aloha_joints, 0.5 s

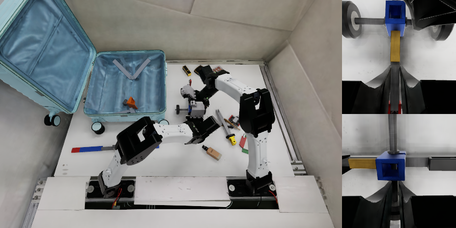R joints 21 127 101 -57 -30 -66, 393 -97 34, -7 51 -86, 100 0 -8, 10. L joints -64 123 80 -13 -50 -47, 316 -65 29, 84 3 -54, 1 -100 -3, 14. Camera -115 39 850, 51 0 -86, -1 -100 -1
[-1.110, 2.141, 1.394, -0.236, -0.865, -0.821, 0.15, 0.365, 2.218, 1.770, -0.988, -0.525, -1.150, 0.10]

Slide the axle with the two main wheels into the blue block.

[-1.107, 2.149, 1.406, -0.256, -0.850, -0.833, 0.00, 0.364, 2.223, 1.772, -0.994, -0.528, -1.152, 0.23]
